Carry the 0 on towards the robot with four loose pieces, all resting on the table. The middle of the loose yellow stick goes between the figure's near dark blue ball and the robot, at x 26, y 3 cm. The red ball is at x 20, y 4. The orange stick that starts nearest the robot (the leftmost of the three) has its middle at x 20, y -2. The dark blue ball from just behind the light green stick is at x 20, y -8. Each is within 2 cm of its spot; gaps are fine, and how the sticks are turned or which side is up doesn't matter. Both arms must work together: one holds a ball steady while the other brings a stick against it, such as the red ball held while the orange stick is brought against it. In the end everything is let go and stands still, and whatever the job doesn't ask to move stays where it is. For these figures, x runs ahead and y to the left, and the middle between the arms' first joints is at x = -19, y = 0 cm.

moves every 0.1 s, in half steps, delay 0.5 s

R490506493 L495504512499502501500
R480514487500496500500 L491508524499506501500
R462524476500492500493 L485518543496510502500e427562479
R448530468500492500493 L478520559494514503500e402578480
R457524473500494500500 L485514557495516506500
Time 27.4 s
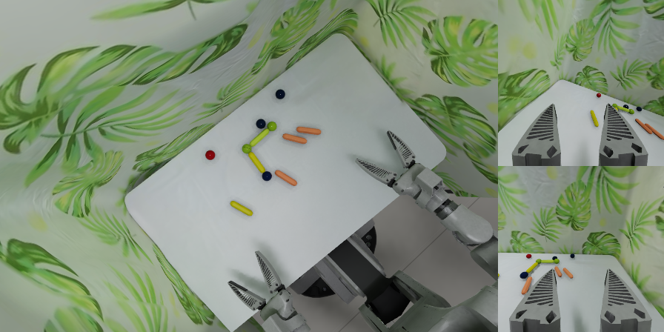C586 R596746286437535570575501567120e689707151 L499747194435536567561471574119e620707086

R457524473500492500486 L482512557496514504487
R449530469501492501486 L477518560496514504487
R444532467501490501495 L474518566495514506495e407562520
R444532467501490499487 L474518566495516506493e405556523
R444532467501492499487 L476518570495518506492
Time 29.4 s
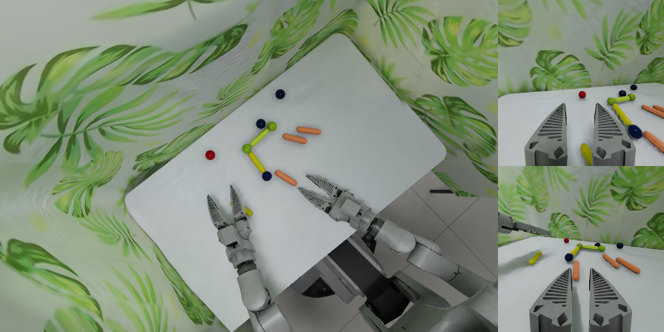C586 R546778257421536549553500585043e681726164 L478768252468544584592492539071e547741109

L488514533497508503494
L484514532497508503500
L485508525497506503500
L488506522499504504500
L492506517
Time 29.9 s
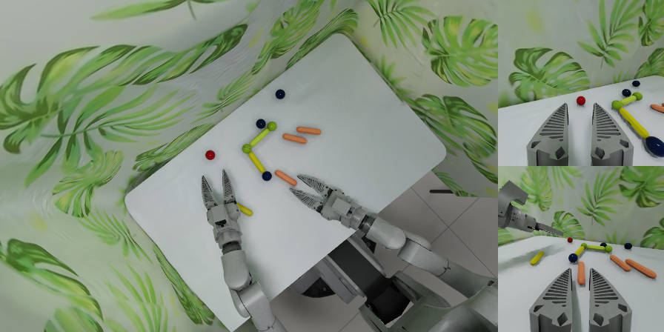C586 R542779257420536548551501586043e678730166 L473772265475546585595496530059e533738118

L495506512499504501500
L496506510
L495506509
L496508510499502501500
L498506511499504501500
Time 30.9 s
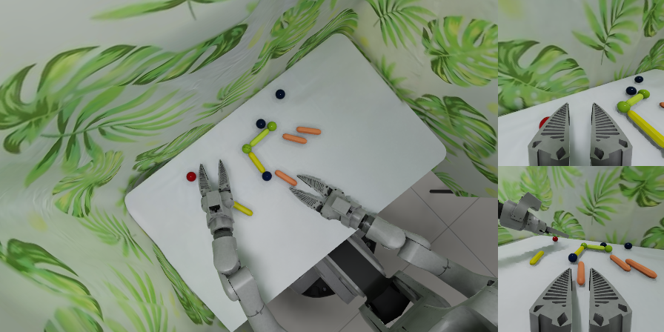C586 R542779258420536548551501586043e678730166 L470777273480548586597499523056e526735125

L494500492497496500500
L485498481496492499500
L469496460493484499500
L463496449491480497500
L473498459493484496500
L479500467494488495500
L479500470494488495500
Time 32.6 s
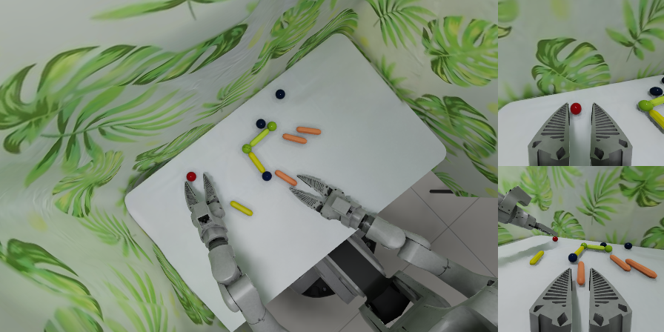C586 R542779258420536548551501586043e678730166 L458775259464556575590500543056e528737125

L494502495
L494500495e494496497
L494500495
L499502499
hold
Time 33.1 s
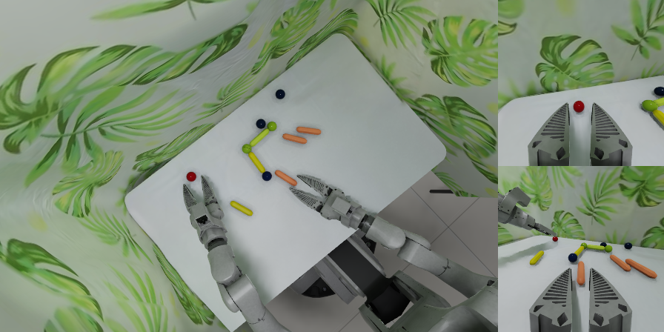C586 R542779258420536548551501586043e678730166 L456776257463558573589500546056e528737126

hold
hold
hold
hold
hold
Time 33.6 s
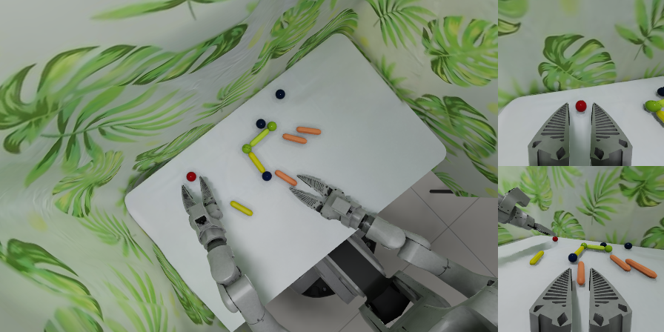C586 R542779258420536548551501586043e678730166 L455776256462558572588500547056e528736125

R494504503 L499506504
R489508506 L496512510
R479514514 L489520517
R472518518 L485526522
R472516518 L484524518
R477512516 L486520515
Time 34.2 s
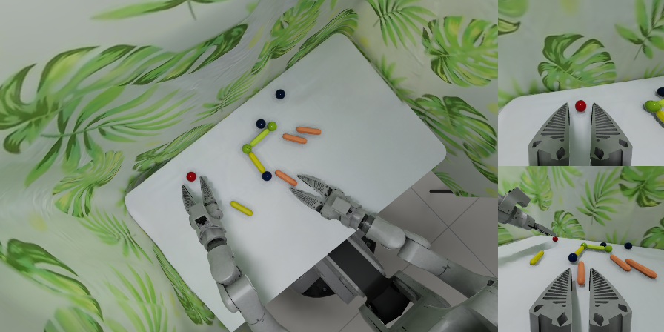C586 R541780258420536548551500586043e677731167 L455777257462558572588500547056e528736126

R482508513 L488514510
R486504509 L489510509
R490502507 L492506506
R493500505 L493504505
R494500503 L493502502
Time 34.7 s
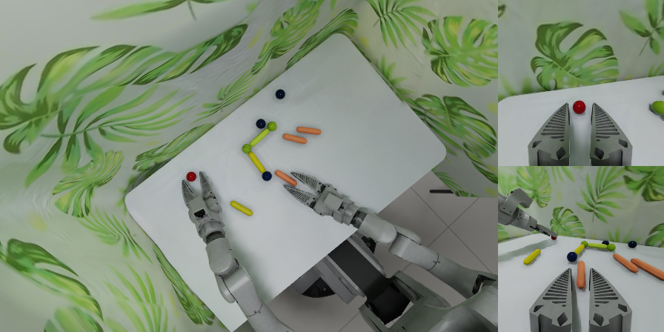C586 R536784261420536547551500586043e672734170 L453783261463558572589499546056e527736129

R496500502 L494502500
R496498502499502501468 L496500499499500501470
R499498501499502501468 L497500500499500501470
R500498500500500500487 L496500499499500501488
R500498500501500501490 L497500497499500501493
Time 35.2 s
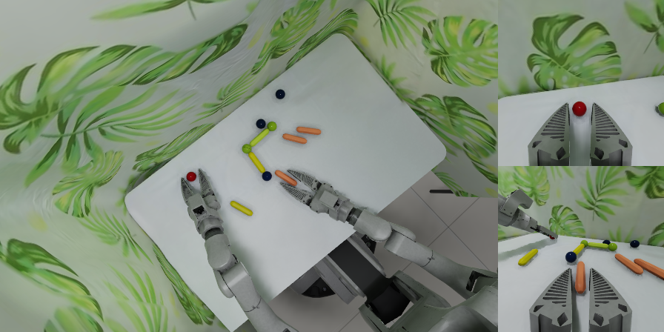C586 R534786262420536547551500586043e670736171 L452785263463558572588499547056e526736130

R504490498501500501490 L501490496500500500493
R508482497500500500490 L503482494500500500493
R518462489 L502462489
R525448482 L506444484
R519454479 L508450488
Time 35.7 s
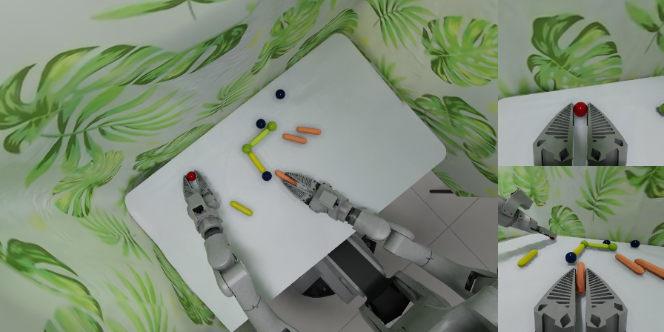C586 R533786262420536548551501586022e670735171 L452785263462558572588500547034e526736131

R515468481 L507462493
R508484488 L504480496
R503496491 L501490499
R498500493
R498498493
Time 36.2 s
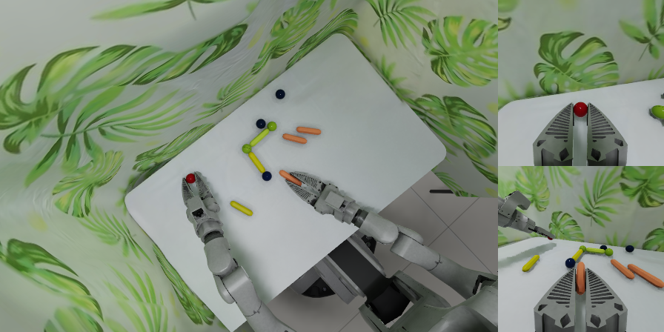C586 R537776261420535548552501585022e673733169 L453776261462558572589500547034e525735130

R500498494
R500498494
R498498496
hold
hold
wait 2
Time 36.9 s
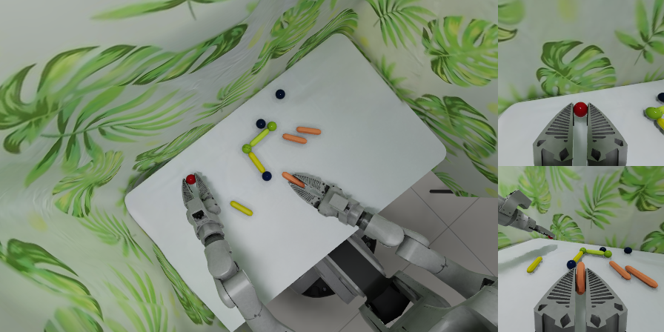C586 R539775260420536548552501586022e675732167 L454773260462558572589500546034e525735129

L508502500500502500490e503502494
L534508499504510501490e516508477
L575514496508520500490e535516451
L613520484510530501490e553518429
L649522475511538502490e566514411
L681522461509544503490e574506400
L705520444506550503490e577496397
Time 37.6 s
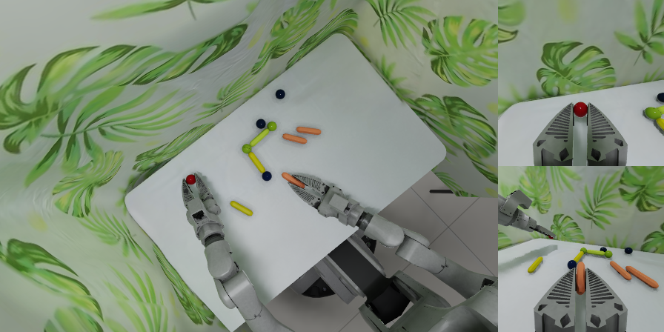C586 R538774260420536548551501586022e675732167 L457773261464557574590499544034e528736126

L715514433504552504490e577486399
L711512426503550503490e570478407
L688508424500546500490e559472421
L647508432499536501490e544474440
L592506454499522501490e527482462
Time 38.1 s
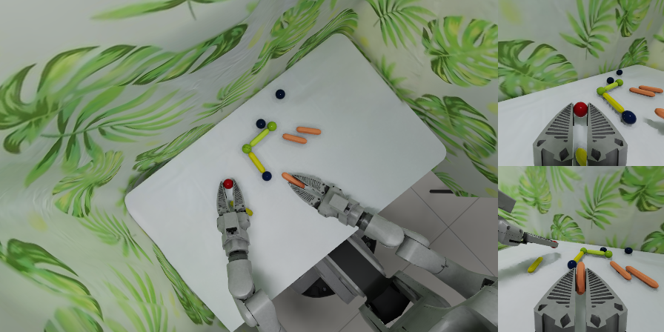C586 R538774260420536548551501586022e675732167 L496775254493549587600498509034e541737108

L539506479499510501490e512492484
L508504494
hold
hold
hold
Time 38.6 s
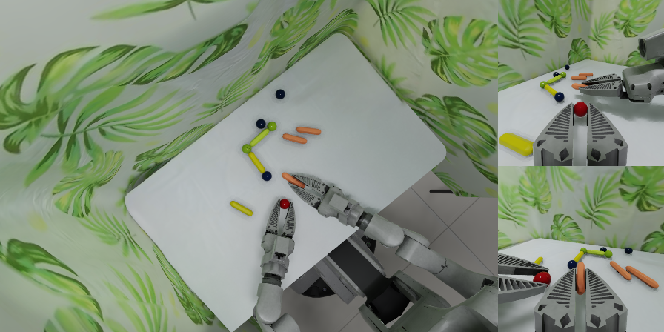C586 R538774260420536548551501586022e675732167 L537776239523547585597499475033e553733091

R501500499500496500490 L501506499
R504500496500490500490 L501512499
R510500498500480500490 L501524499
R510500493500472500490 L503530500
R511498491503466500490 L503530500
R511494491503464500490 L501530499
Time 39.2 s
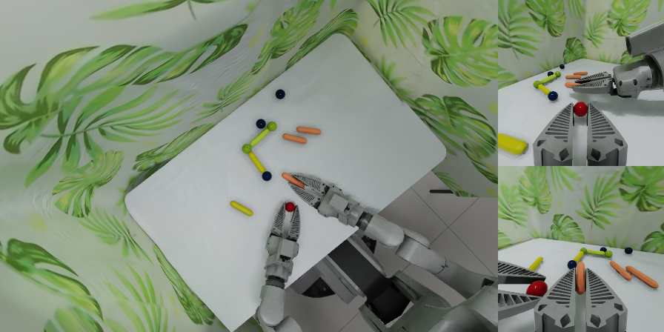C586 R538774259419536546550501587022e676732169 L538776238523548585596500474033e555733089

R511492491503464500490 L500524500
R508494491501462501490 L500520500
R510496493501462501490 L501514501
R511496497503464500490 L501510501
R511496497503464500490 L500506500
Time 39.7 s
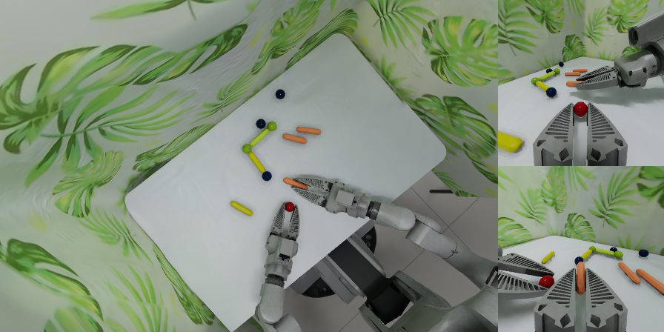C586 R541775256410536525527502596022e682735180 L538782238523548585596500473033e555733089

R511496497504462501490 L500504500
R511498500504464501490
R511498502503464500490 L500504500
R511496502501464501490
R510496504503464503490
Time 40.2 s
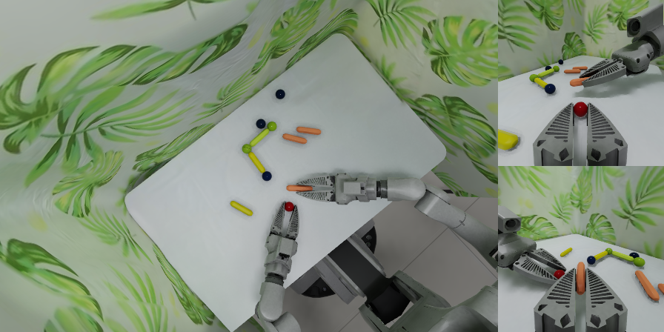C586 R544775251407536493494502600022e686739199 L538784238524548585596500473033e556733089

R508500500503464503490
R506502503503464503490
R503514508501470501490e472484592
R499522513501476501490e476482584
R502528521506488500490
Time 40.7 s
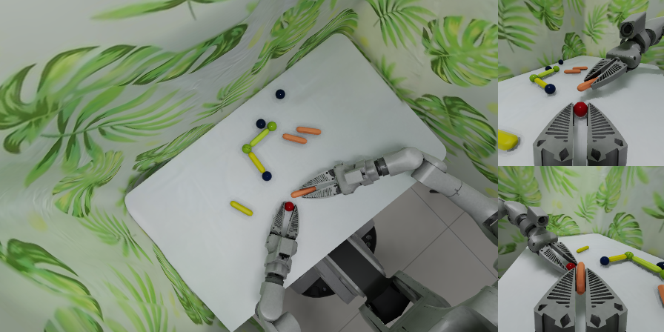C586 R548776248414536463461502592022e682741220 L538784238523548585596500473033e556733089

R495520517
R496514504
R491508497e512486522
R490506493e517482526
R496502507
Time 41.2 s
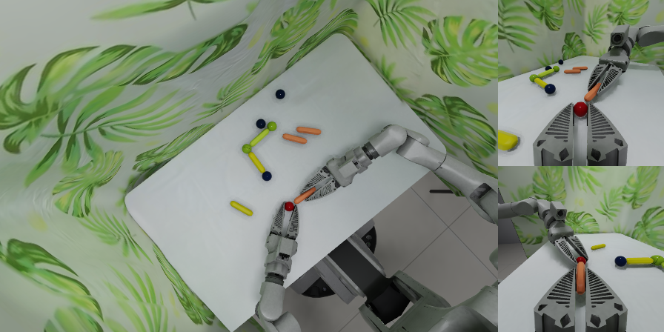C586 R550781247426536443440502580022e676739237 L538784238523548585596500473033e556733089

R496498504
R493496499
R490496496e509488517
R490496493e509486519
R500500500500500500490 L500500500
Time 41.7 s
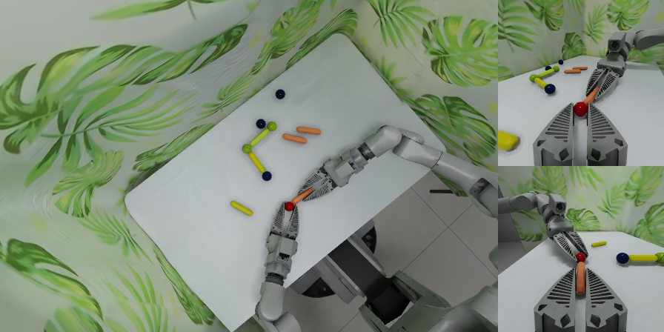C586 R548785245426536443440502580022e676738241 L538784238523548585596500473033e556733089

R500500500 L500500500
R506498505
R505496507
R503498506
R502498504
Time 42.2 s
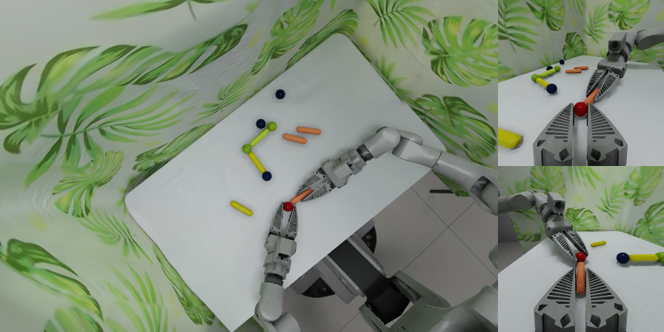C586 R547786244425536444440502580022e677737242 L537784238522548585597501474033e556733089

R502498504
R502498504
R502496504
R500498503
hold
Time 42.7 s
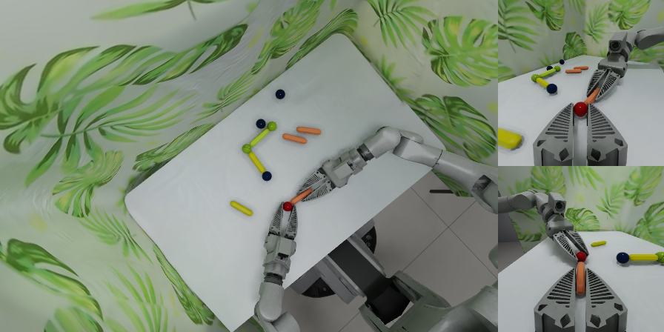C586 R547786245425536444440502580022e678736243 L537784238523548585596501474033e555733090

hold
R499496501 L501502499
R497496500 L504504498
L504504498
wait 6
R497498500
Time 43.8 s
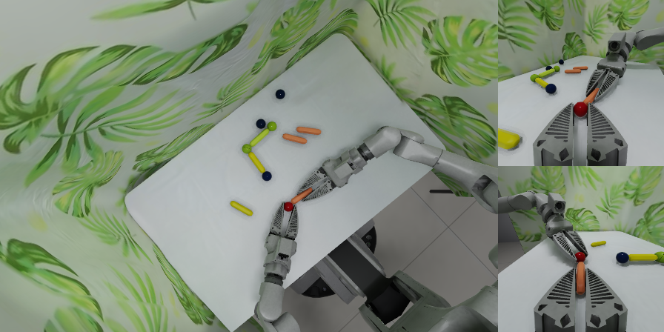C586 R548785245426536444440502580022e678736243 L537784238523548585596500473033e556733089

R496500499
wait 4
R499500499500500500516 L500502500501498501516
R499498499500500500516 L500502500501498501516
R500484497500500500511 L501490499499500501512
R501470499 L499476501
R494446524e508476535 L496454502
R486432544e498472550 L494436500
R478452562 L500448503
R476476565 L500468503
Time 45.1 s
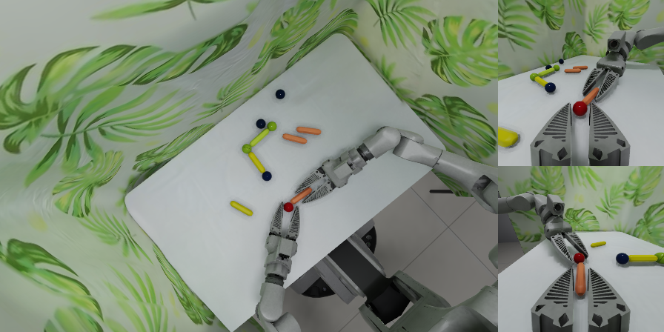C586 R547784244425535444440502580036e678735244 L538784238523548585596500474047e556733089

R471486569 L499476501
R479490546 L499482501
R478492548501502499500e473486532 L499490501
R475498556500504497500e467482538 L499494501
R470488579501506499500 L499494501
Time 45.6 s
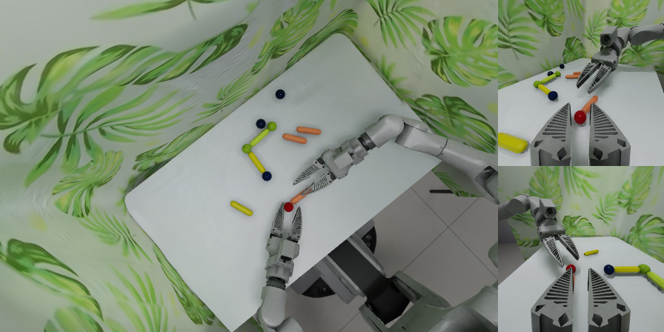C586 R543772255425536444440502580036e675732252 L538775238523549584596501474048e555732089

R482490552 L499494501
R480492542500516494505 L499496501
R479498549499530486505
R485500552497534483500e539480508
R488504546495534482500e531482507
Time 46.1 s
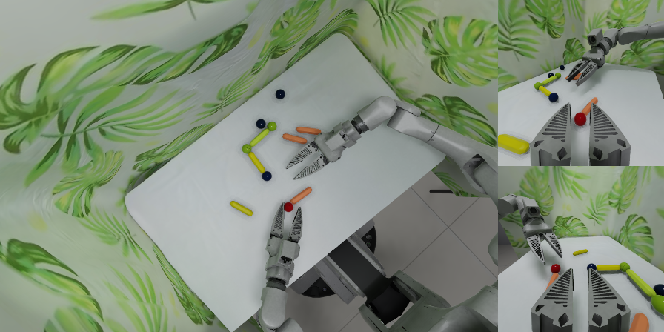C586 R537771269425537445443503582036e667730258 L538773238523549584596501474048e554732089

R489506547496534480500
R486502547496534480500
R485504546495534482500
R482502546497534483500
R479500546498534485500
